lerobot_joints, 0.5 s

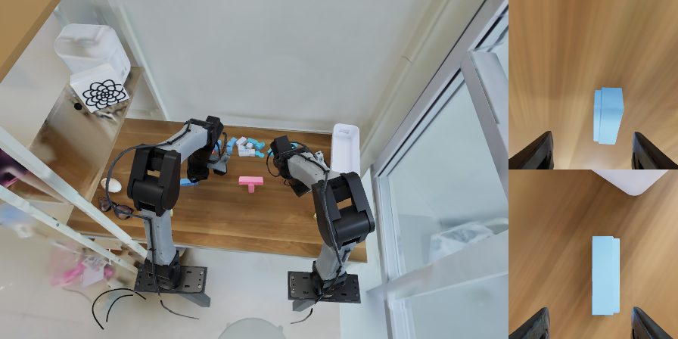R joints 22 101 61 -44 25 82, 325 -177 52, 26 -36 -90, -87 -48 -6, 53. L joints -14 115 81 -63 -20 65, 346 205 50, -2 36 -93, -98 -17 -4, 54. Camera -138 -39 943, 49 3 -87, 5 -100 -1
{"right_j1.pos": 21.7, "right_j2.pos": 100.6, "right_j3.pos": 61.0, "right_j4.pos": -43.8, "right_j5.pos": 25.1, "right_j6.pos": 82.0, "right_grip.pos": 54, "left_j1.pos": -13.8, "left_j2.pos": 114.7, "left_j3.pos": 81.3, "left_j4.pos": -63.1, "left_j5.pos": -20.1, "left_j6.pos": 65.1, "left_grip.pos": 55}

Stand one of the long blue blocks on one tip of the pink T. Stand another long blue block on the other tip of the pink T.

{"right_j1.pos": 19.9, "right_j2.pos": 105.2, "right_j3.pos": 58.7, "right_j4.pos": -39.8, "right_j5.pos": 24.6, "right_j6.pos": 80.8, "right_grip.pos": 55, "left_j1.pos": -13.4, "left_j2.pos": 116.8, "left_j3.pos": 76.3, "left_j4.pos": -58.3, "left_j5.pos": -20.2, "left_j6.pos": 66.5, "left_grip.pos": 55}
